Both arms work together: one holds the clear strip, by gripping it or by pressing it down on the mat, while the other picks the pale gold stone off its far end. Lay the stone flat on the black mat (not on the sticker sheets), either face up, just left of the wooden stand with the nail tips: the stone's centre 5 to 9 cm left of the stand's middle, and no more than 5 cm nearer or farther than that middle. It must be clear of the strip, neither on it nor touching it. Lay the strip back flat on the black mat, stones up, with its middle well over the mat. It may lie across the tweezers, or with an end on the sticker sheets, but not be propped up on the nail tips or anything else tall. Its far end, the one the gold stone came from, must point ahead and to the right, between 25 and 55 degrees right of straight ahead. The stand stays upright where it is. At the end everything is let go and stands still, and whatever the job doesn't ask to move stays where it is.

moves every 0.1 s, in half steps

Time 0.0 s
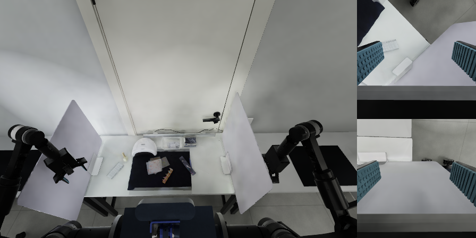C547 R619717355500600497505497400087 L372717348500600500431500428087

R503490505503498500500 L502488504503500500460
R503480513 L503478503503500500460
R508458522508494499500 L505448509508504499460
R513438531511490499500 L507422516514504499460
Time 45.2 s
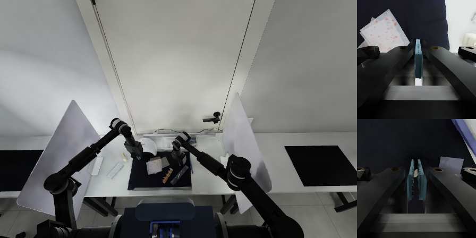C547 R509798408509598515583501444005 L435768403502600507403500523000

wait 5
R500498500
R500496500
R500494500
R500494500
R500492500
R500488500
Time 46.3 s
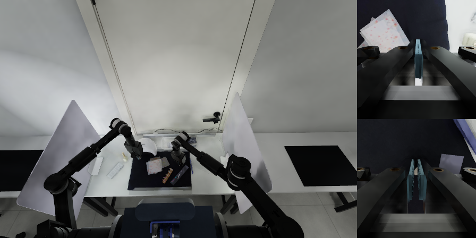C547 R508797407509598515584501445005 L435768403502600507403500523000

R500492500
hold
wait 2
R500506500500500500510
R502510501500500500510
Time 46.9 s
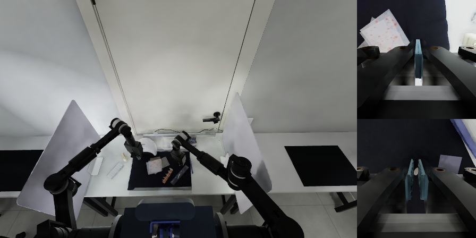C547 R509796408509598515583501445009 L435768403502600507403500523000

R500508500500500500508
R500508500
R500506500
R500504500
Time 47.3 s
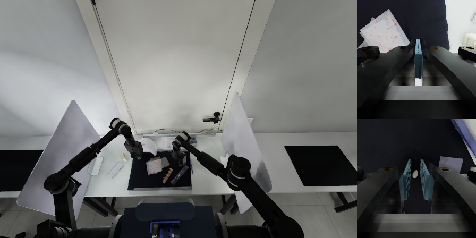C547 R509798408509598515583501444013 L435768403502600507403500523000

R500504500
hold
hold
hold
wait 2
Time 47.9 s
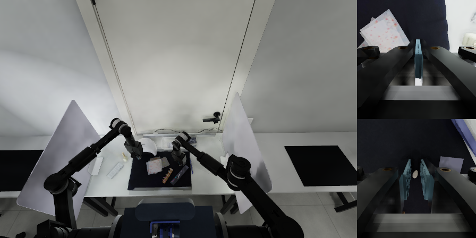C547 R509798408509598515583501444013 L435768403502600507403500523000

R500502500500500500494
R500502500500500500494
hold
hold
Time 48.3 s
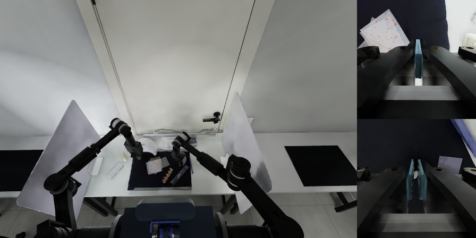C547 R509798408510598515583500445005 L435768403502600507403500523000

R497500503
hold
hold
hold
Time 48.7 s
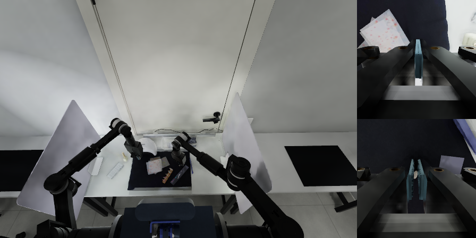C547 R509798408509598515584501445005 L435768403502600507403500523000

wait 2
R500498500
R500494500
R500492500
R500492500
R500490500
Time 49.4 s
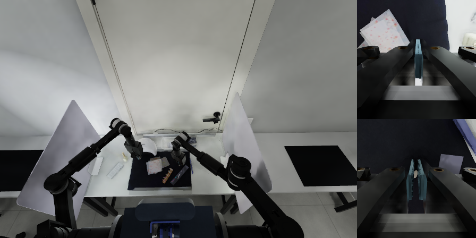C547 R508797407509598515584501445005 L435768403502600507403500523000

R500488500
R500494500
hold
hold
hold
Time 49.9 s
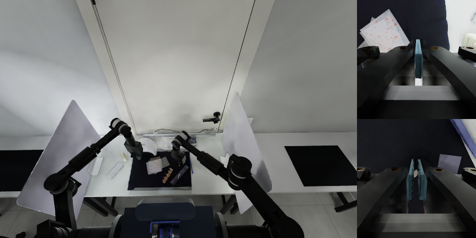C547 R508796407509598515584501445005 L435768403502600507403500523000

R498500499500496500511
R495500496498490499511
R494504495498490499509
R494508495498490499500
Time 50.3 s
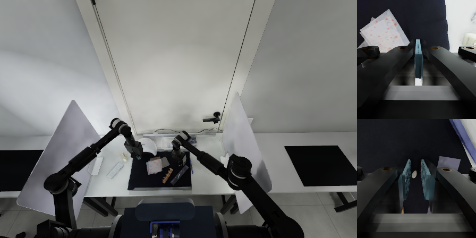C547 R508796407509598515586500449014 L435768403502600507403500523000

R494508498500492500500
R498508499
R500506500
R500506500
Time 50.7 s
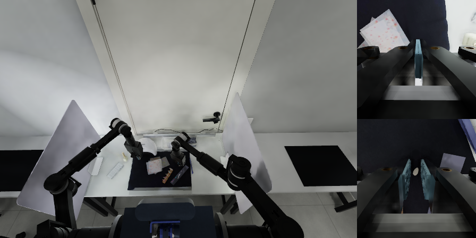C547 R508798407508599515587500452014 L435768403501600507403500523000

hold
hold
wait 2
R500500500500500500494
R500500500500500500494
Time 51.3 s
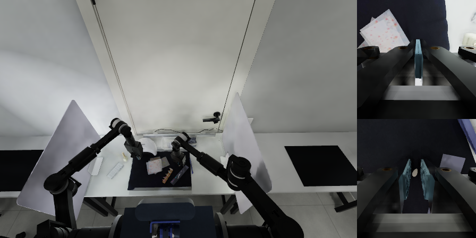C547 R508798407509599515587500451010 L435768403501600507403500523000

R500500500500500500495
hold
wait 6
R500500500496490502500
R500500500492482504500
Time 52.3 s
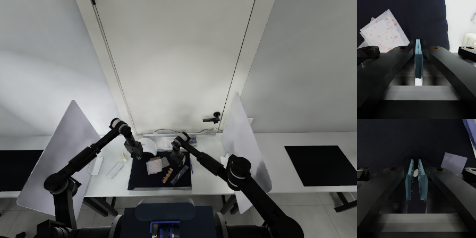C547 R507798406507599513590500457006 L435768403501600507403500523000

R498500499492472504500
R497500500492462504500
R499500502493458502500
R498500499494454501500
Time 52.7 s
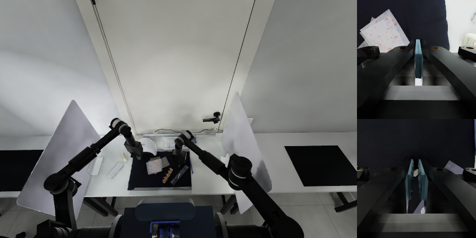C547 R506798406502600508599500487006 L435768403501600507403500523000

R497500497496452499500
R497500497497454500500
R498500496497456500500
R498502496498458499500
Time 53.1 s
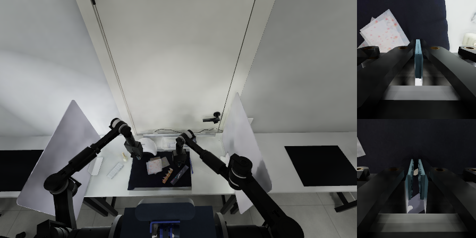C547 R506798405499600506598500520006 L435768403501600507403500523000

R498500499500464500500
R500500497500470500500
R500500497498480499500
R498500499498488499500
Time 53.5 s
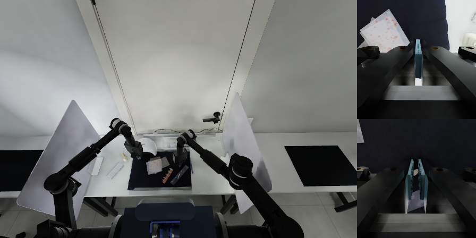C547 R506798406498600505591499542006 L435768403501600507403500523000

hold
hold
hold
hold
R500496500500498500510
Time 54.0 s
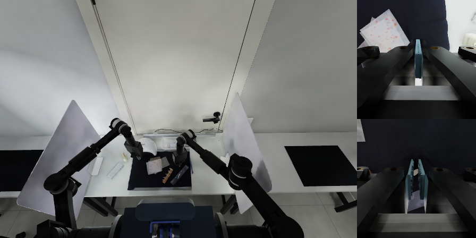C547 R506798406499600505590499544007 L435768403501600507403500523000

R500494500500498500510
R500490500500508500508
R502486501500516500500
R503492500502526501500
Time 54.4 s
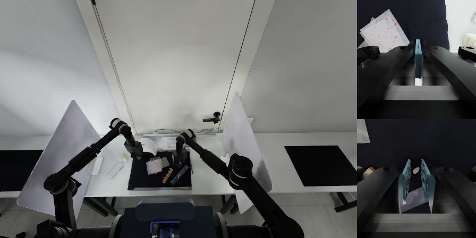C547 R505796405499600505593499536014 L435768403501600507403500523000

R503498500502534501500
R505498504500536500500
R503498503500536500500
R503498500501536498500
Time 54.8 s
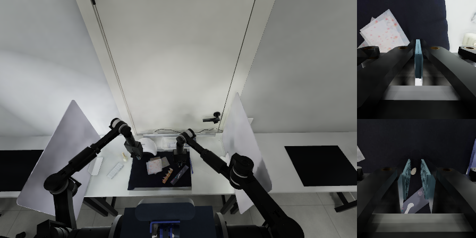C547 R507796405500600506600499507014 L435768403501600507403500523000

R503498500501536498500
R502500501502536501500
R502500501502536501500
R503502503500528500500
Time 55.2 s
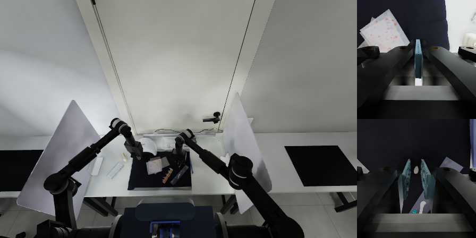C547 R507796406502600507598500479014 L435768403501600507403500523000

R502506501500520500500
R501510498500510500500
R500510500
R500506500
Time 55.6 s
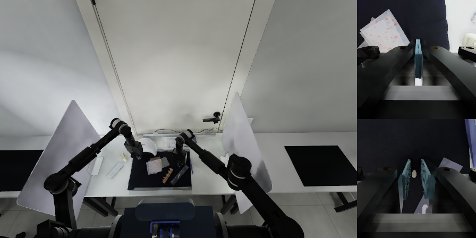C547 R508797406503600507596499472014 L435768403501600507403500523000

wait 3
R497500497
R495502493
R497504495
R498506499
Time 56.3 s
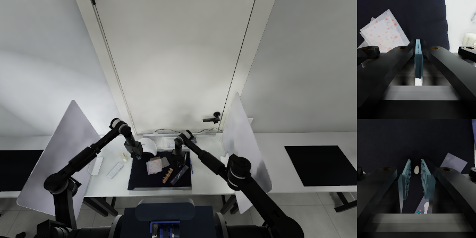C547 R506798405502600507596499473014 L435768403501600507403500523000

hold
hold
hold
hold
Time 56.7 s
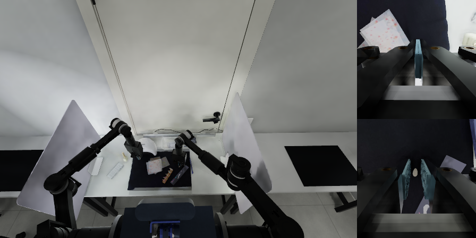C547 R507798405503600507596499472014 L435768403501600507403500523000

R500500500500500500493
R500500500500500500493
R500500500500500500495
hold
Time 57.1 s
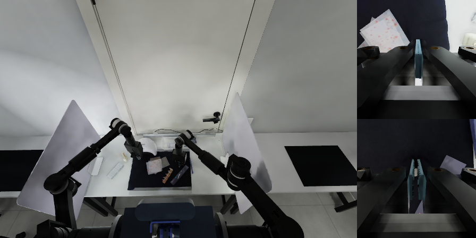C547 R507798405503600507596499472004 L435768403501600507403500523000

hold
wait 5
R500496500
R500492500
R500488500
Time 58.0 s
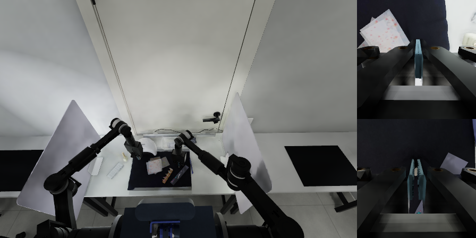C547 R506798404502600507596499473004 L435768403501600507403500523000

R500486500
R502492501
hold
hold
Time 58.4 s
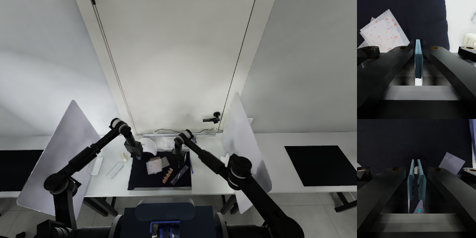C547 R506796404502600507596499473004 L435768403501600507403500523000

hold
hold
R500506500500500500512
R500510500500500500512
R500510500500500500509
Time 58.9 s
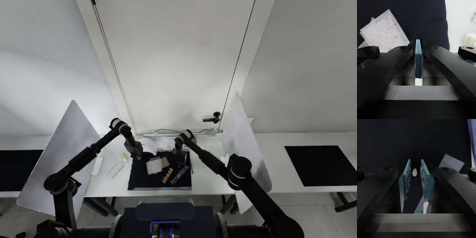C547 R507797405503600507596499472014 L435768403501600507403500523000

R502506501
R500504500
R500506500
hold
